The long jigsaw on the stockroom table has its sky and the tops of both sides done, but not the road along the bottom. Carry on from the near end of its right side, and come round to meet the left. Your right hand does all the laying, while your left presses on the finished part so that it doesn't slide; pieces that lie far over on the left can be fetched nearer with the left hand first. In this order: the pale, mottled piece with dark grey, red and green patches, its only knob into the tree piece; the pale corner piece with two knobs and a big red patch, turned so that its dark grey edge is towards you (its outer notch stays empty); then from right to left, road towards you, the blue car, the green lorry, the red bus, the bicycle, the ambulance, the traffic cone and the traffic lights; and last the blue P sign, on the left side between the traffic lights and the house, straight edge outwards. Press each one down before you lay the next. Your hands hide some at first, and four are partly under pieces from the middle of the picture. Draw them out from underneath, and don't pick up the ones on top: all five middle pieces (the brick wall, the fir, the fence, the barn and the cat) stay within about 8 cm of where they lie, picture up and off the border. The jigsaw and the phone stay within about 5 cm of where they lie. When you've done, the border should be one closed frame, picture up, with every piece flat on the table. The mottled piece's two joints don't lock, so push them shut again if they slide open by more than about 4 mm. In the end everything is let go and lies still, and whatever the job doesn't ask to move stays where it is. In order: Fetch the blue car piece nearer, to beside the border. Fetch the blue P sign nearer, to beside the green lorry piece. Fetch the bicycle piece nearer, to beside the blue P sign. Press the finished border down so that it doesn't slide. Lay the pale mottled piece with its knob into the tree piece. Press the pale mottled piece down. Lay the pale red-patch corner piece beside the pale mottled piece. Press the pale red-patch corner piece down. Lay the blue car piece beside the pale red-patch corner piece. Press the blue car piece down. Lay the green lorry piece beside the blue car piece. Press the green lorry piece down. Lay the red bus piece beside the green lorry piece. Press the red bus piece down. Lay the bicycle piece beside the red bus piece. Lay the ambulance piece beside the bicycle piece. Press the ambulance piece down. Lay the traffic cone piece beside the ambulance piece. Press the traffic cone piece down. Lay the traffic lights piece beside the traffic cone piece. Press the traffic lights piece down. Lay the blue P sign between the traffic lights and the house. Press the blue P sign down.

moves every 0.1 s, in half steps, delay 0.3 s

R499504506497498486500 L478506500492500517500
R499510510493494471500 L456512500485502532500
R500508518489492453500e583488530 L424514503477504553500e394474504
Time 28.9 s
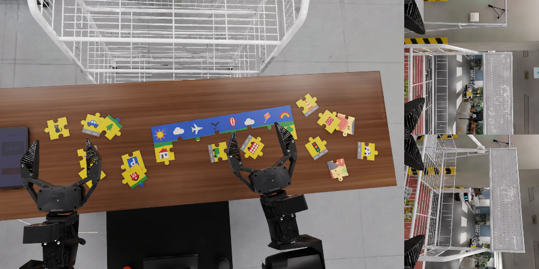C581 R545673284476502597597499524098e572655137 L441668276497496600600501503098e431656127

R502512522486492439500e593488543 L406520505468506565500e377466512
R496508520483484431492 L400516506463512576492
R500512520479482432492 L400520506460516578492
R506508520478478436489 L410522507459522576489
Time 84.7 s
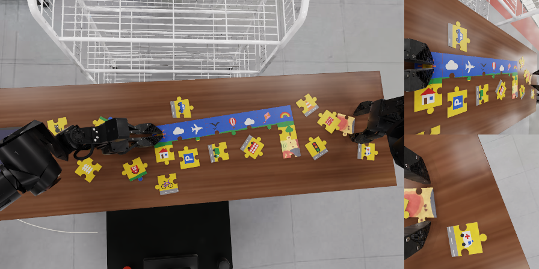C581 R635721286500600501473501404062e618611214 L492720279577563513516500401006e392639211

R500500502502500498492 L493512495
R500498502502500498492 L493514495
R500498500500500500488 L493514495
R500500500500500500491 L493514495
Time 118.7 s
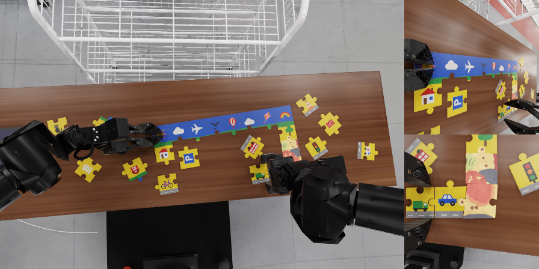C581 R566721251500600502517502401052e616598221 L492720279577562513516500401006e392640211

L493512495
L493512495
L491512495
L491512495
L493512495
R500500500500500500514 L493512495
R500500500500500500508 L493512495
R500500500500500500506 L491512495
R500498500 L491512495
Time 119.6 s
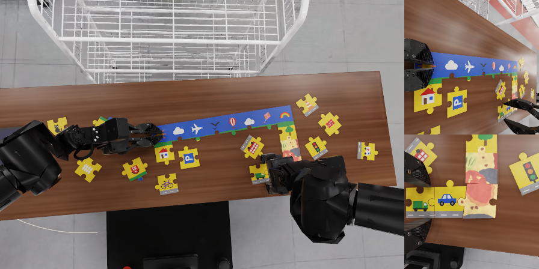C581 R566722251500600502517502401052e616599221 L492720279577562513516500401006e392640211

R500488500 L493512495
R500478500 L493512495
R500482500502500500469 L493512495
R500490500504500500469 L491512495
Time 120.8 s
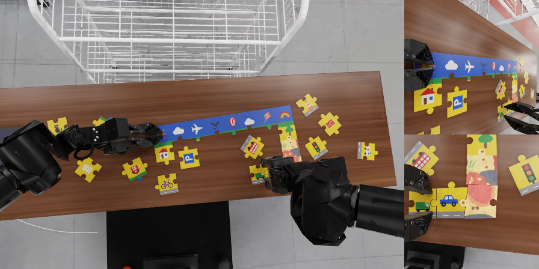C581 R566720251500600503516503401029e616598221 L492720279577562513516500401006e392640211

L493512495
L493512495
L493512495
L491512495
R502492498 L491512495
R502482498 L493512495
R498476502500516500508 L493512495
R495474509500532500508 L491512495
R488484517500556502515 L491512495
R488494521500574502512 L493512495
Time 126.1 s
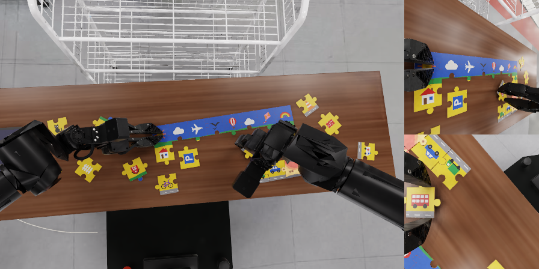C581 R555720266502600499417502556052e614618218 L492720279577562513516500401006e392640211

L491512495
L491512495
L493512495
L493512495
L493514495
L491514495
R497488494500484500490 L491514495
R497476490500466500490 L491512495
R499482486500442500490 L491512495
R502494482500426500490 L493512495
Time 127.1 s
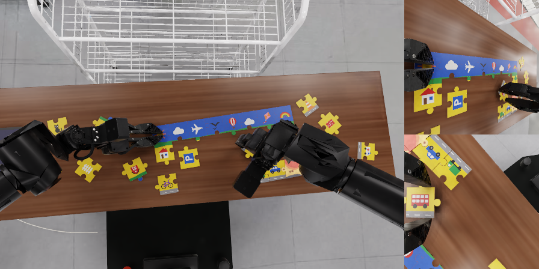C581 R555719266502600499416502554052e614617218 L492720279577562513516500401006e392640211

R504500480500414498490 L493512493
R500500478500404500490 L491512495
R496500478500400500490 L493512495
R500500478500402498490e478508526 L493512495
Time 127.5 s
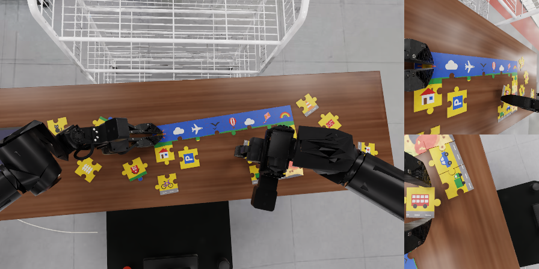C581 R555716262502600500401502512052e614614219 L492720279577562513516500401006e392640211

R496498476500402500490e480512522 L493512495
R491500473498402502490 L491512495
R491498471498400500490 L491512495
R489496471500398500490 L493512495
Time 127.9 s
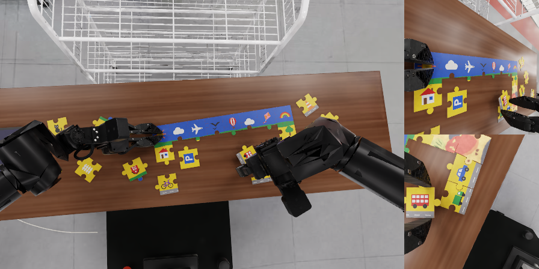C581 R555716258502600502418503443052e611614224 L492720279577562513516500401006e392640211

R491498469500402500490 L493512495
R494500462500398500490e513434505 L491512495
R497508466498412500490e509440507 L491512495
R501518466498428498490e503454508 L493512495
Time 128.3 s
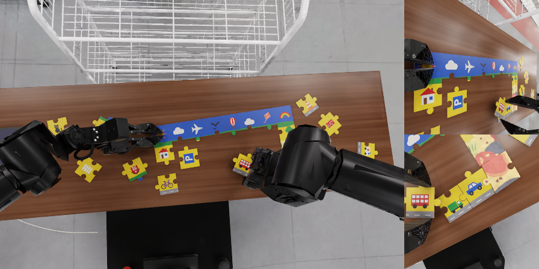C581 R554716254500600503467503406052e609612226 L492720279577562513516500401006e392640211

R508520475498464496490 L493512495
R505516487498490498490 L491512495
R500506498 L491512495
R502504500 L493512495
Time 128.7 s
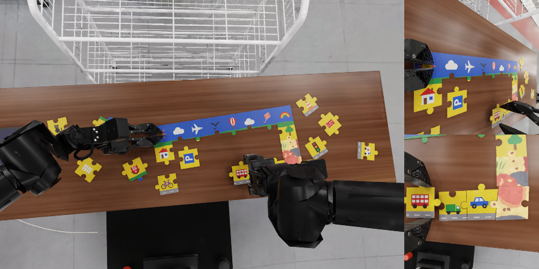C581 R553719249499600503516503401052e611604227 L492720279577562513516500401006e392640211

L493512495
L491512495
L491512495
L493512495
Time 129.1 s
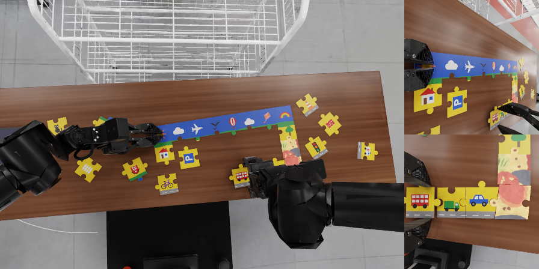C581 R553720249499600502519503402052e611604227 L492720279577562513516500401006e392640211

L493512495
L491514495
L491514495
R500504500 L491514495
R500504500 L491514495
R500504500 L491514495
R500504500 L491514495
L491514495
R500504498 L491514495
L491514495
R500504500 L491514495
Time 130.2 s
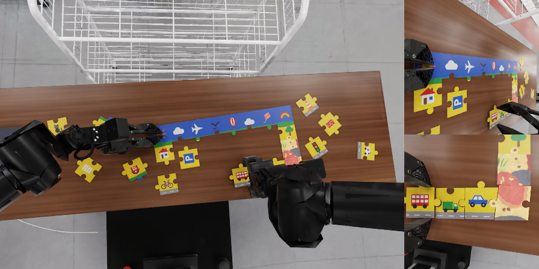C581 R553721249499600502519502402052e610604228 L492720279577562513516500401006e392640211

L491514495
L491514495
L491514495
L491514495
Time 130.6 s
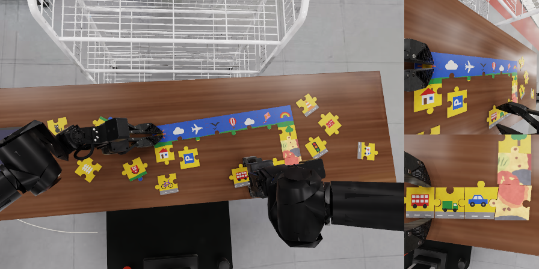C581 R553721249499600502519502402052e610604228 L492720279577562513516500401006e392640211

L491514495
L491514495
L491514495
L491514495
L491514495
R500502500 L491514495
L491514495
R500502498500502500514 L491514495
R500502500500502500508 L491514495
R500500500500500498506 L491514495
R500496502 L491514495
R500486500 L491514495
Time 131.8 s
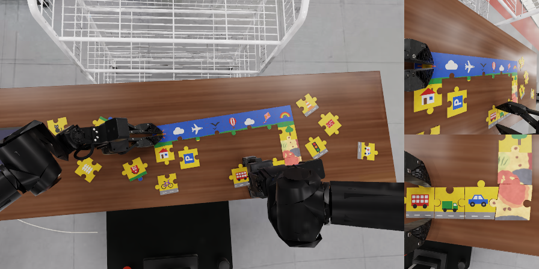C581 R553722249499600502518503402056e610605228 L492720279577562513516500401006e392640211

R500476500 L491512495
R500480502500502500469 L491512495
R500490502502502500469 L493512493
R502502500502500500475 L493512493
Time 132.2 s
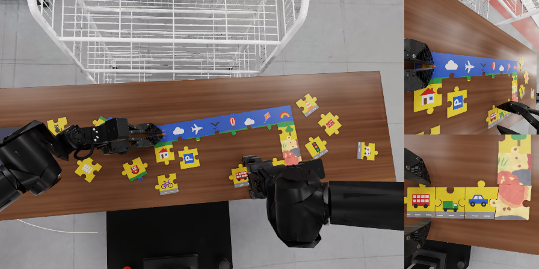C581 R553721249500600502519502402059e610604228 L492720279577562513516500401006e392640211

R500510498502500500490 L493512495
R500512498 L493512495
R502510498 L493512493
R502504502 L491512495
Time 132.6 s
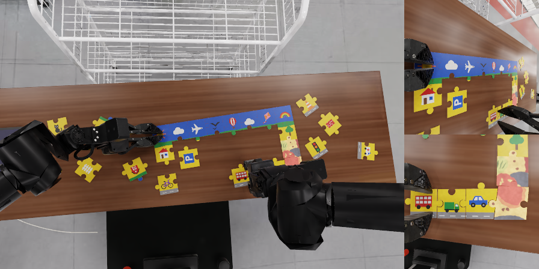C581 R553719249500600504518504402030e610604228 L492720279577562513516500401006e392640211

L493512495
L493512495
L491512495
L491512495
L493512495
L493512495
L491512495
R502492502 L491512495
R502482502 L493512495
R482472500498500500508 L493512495
R461468496498500502508 L491514495
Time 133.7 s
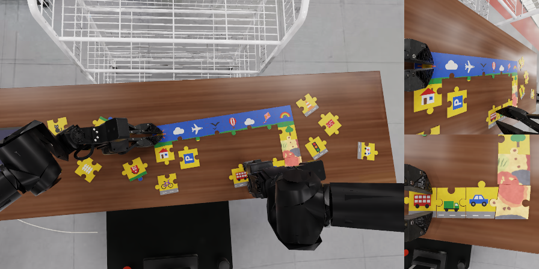C581 R553720249500600504518504402029e610604228 L492720279577562513516500401006e392640211

R429476497501500506515 L491514495
R411492493499500506512 L491512495
R391498491499500506517 L491512495
R383500492499500508512 L493512495
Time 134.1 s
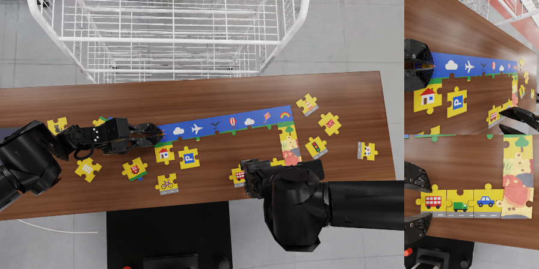C581 R548715248499600503517503402036e608605230 L492720279577562513516500401006e392640211

R376500488497500508517 L493512495
R380502488497502508512e408542543 L491514493
R386502489497502508508e411526539 L491514493
R399502496499500506500 L493512495
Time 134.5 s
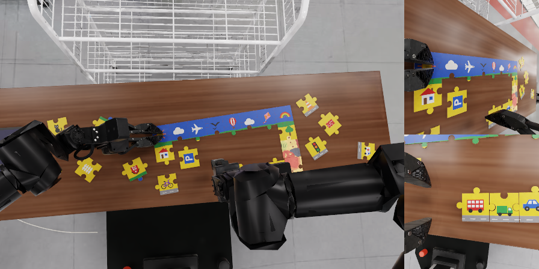C581 R527714247494600502517503402053e595613239 L492720279577562513516500401006e392640211

R423512498 L493512495
R443524492498500504500 L493514493
R475522494e473490513 L491514495
R492516499e485476514 L491514495
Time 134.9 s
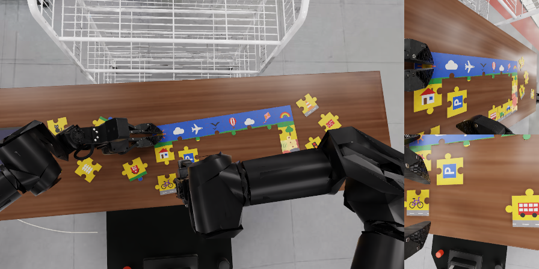C581 R505715245489599501517502401062e579620246 L492720279577562513516500401006e392640211

R505506510 L491514495
R502502504 L491514495
L491512495
L491512495
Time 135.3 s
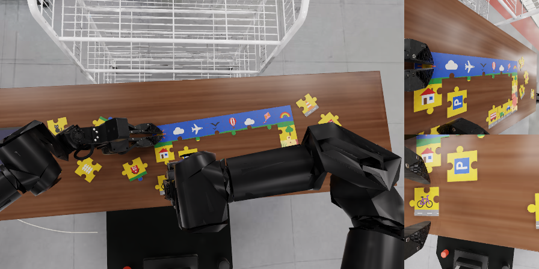C581 R500719244487599500516502401062e573620247 L492720279577562513516500401006e392640211

L493512495
L493512493
L491512493
L493512495
R500504500 L493512495
R500508500 L493514493
R500508500 L491514495
R500506500e493484509 L491514495
R500506500e491478509 L491514495
R503504506 L491514495
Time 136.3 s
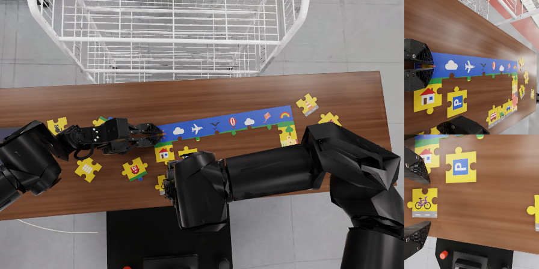C581 R500720244488599500516502401062e573620248 L492720279577562513516500401006e392640211

R502504504 L491514495
R500504500 L491514495
R500508500 L491514495
R500512500e490492505 L491514495
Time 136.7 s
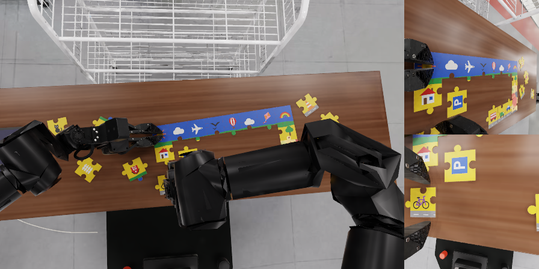C581 R500721244488599500516502401062e572618249 L492720279577562513516500401006e392640211

R500510500e490490505 L491514495
R502504504 L491514495
R502500504500500498493 L491514495
R500498502500500500493 L491514495
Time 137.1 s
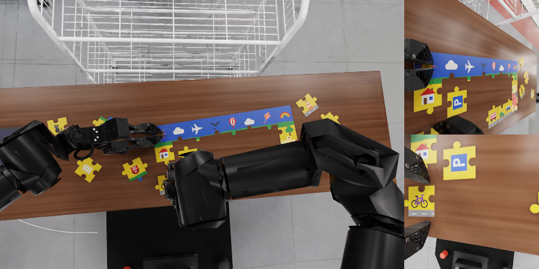C581 R500722243487599499516502401062e572617249 L492720279577562513516500401006e392640211

R500498502500500500489 L491514495
R502500504500502500492 L491514495
R502500504502502500487 L491514495
R502500504502500500489 L491514495
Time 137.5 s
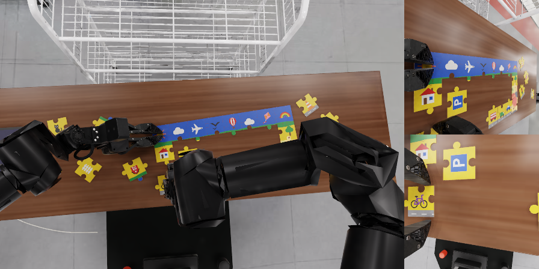C581 R500722243488599499517501401058e571616249 L492720279577562513516500401006e392640211

R502498502500500500492e496490504 L491514495
R502496504500500500492e496486504 L491514495
R502490504500500498492 L491514495
R500484502 L491514495
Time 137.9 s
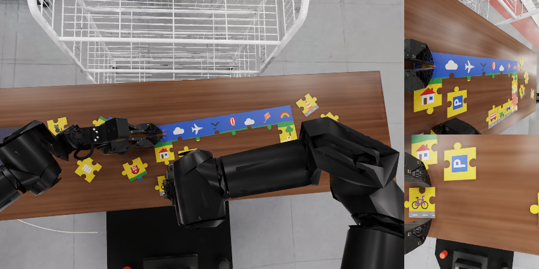C581 R500722243488599499516501401052e571616250 L492720279577562513516500401006e392640211

R500484502 L491514495
R498488502 L491514495
R500494502 L491514495
R500496502 L491512495
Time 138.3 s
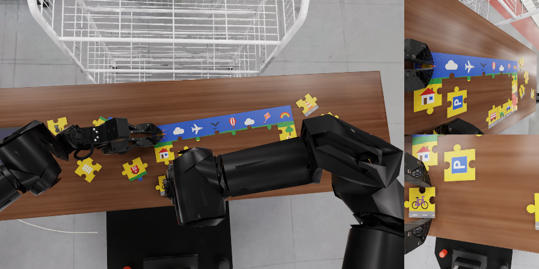C581 R500720244488599499516501401052e571614250 L492720279577562513516500401006e392640211

L491512495
L493512493
L493512493
L493512495
L493512495
L491512493
R526488501 L491512495
R553476503 L493512495
R593480507 L493512495
R617490506 L491512495
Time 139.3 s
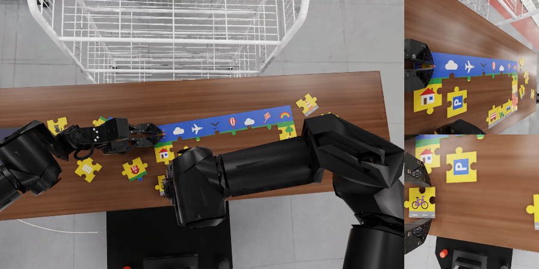C581 R501718244488599499516501401052e573612250 L492720279577562513516500401006e392640211

R633502505 L491512495
R631506503 L493512495
R606516500 L493512495
R580524498500500500490 L491514495
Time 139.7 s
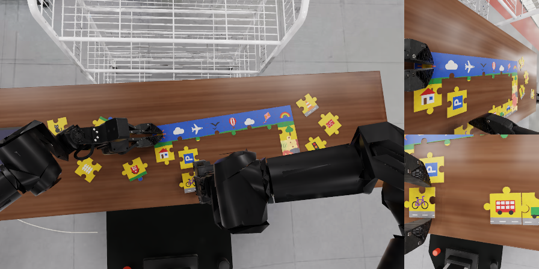C581 R520715246488599500517502401052e589605244 L492720279577562513516500401006e392640211

R540522496 L491514495
R516516494 L491514495
R498508498 L491512495
R500504500 L491512495
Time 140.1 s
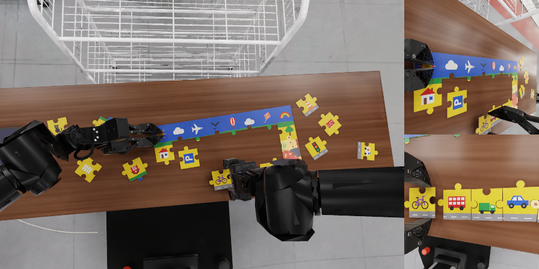C581 R539719247488599500517502401052e604600235 L492720279577562513516500401006e392640211

L493512495
L493512495
L491512493
L491512493
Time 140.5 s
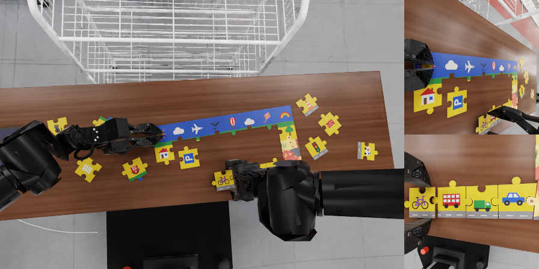C581 R540720246488599500517502401052e605600234 L492720279577562513516500401006e392640211

L493512495
L493514495
R500504500 L493514493
R500504498 L491514495
R500504498 L491514495
R500504498 L491514495
R500504500 L491514495
R500504500 L491514495
R500504500 L491514495
R500504498 L491514495
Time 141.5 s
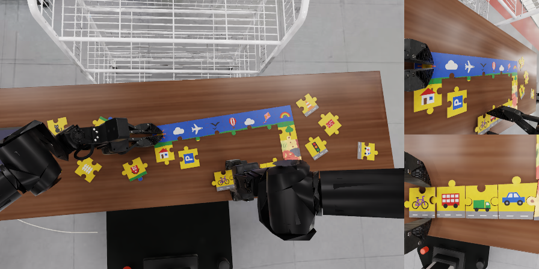C581 R540721246488599500517502401052e605601234 L492720279577562513516500401006e392640211

R500504500 L491514495
R498504500 L491514495
L491514495
L491514495
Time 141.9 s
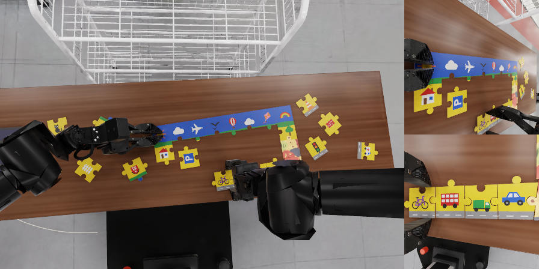C581 R540721246488599500517502401052e604601234 L492720279577562513516500401006e392640211

L491512495
L491512495
L493512493
L493512493
L493512495
L493512495
R502500500500500500514 L491512493
R502498500500500500508 L491512495
R500496500500500500506 L493512495
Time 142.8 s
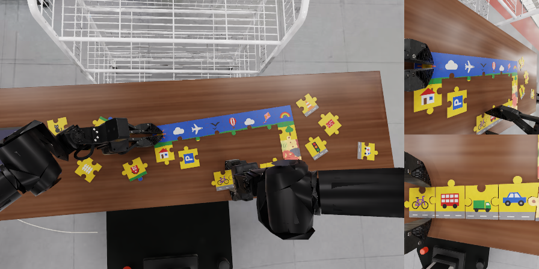C581 R540722246488599500517502401052e604601234 L492720279577562513516500401006e392640211

R500496500 L493512495
R500486498 L491512495
R502476500 L491512495
R500482502502500500469 L491512495
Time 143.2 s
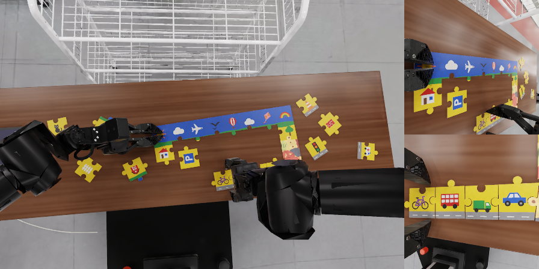C581 R540722246488599500517502401059e604601234 L492720279577562513516500401006e392640211

R502492504504500502469 L493512495
R502504500502500502475 L493512495
R502510498500500500490 L491512495
R500510498 L491514495
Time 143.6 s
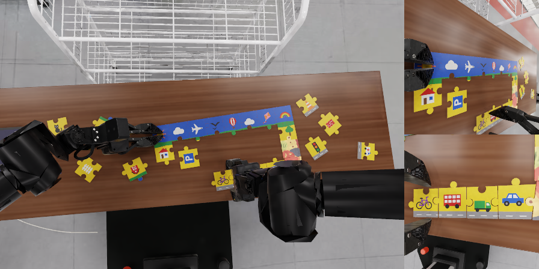C581 R540719246488599500517502401054e605600234 L492720279577562513516500401006e392640211

R500508500 L491514495
R500504500 L491514495
L491514495
L491514495
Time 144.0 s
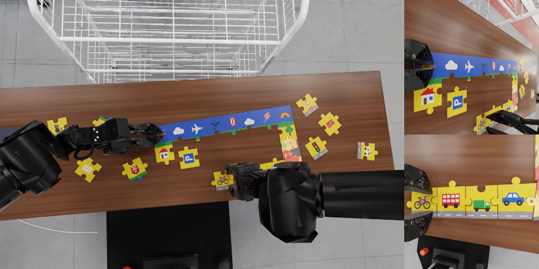C581 R540720246488599501517503401029e605600234 L492720279577562513516500401006e392640211

L491514495
L491514495
L491514495
L491514495
L491514495
R500492500 L491512495
R500482500 L491512495
R522472504500510500508 L491514495
R545466510498522498508 L493512493
R580472514496540496515 L491512495
R600476520496550496512 L493512495
R625488524495562494517 L493512495
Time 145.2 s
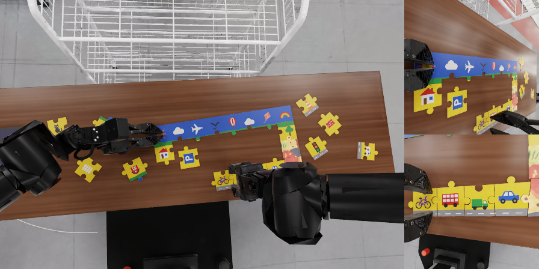C581 R543717246488599501512502401032e608599230 L492720279577562513516500401006e392640211

R635494527495568494512 L491512493
R643498528497570494517 L491514493
R643498528497570494512 L493514495
R643498526497570494508 L493514495
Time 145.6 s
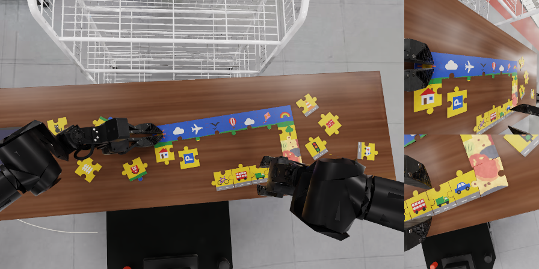C581 R564713249491600500475498403049e618597217 L492720279577562513516500401006e392640211

R645498528497570494500 L491514493
R645498526497572494500 L491512493
R647498526497572494500 L491512495
R647498524497570494500 L493512495
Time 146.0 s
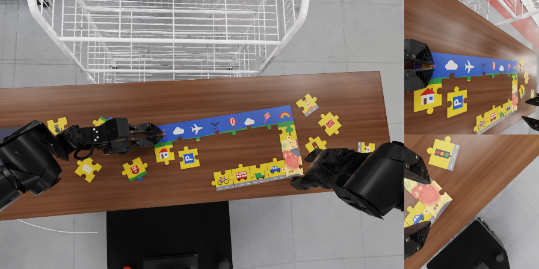C581 R592713254495600500432497427062e624597204 L492720279577562513516500401006e392640211

R647498524499570494500 L493512495
R635506521499564494500 L491512493
R625514520499558494500 L491512493
R596522513499544494500e485526534 L493512495
